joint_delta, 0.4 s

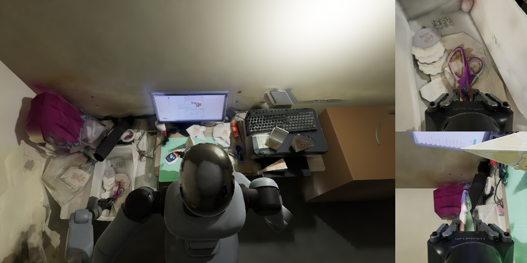R joints -74 66 -7 103 98 -30 -7, 341 130 227, 37 93 -5, -2 -5 -100, 28. L joints 139 -53 -68 -94 -26 7 38, 135 537 40, 50 -17 -85, -31 -95 0, 21. Camera -149 26 1406, 47 -2 -88, -4 -100 0

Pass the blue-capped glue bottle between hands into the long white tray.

R501498498500501502500484 L499501498499500499502482
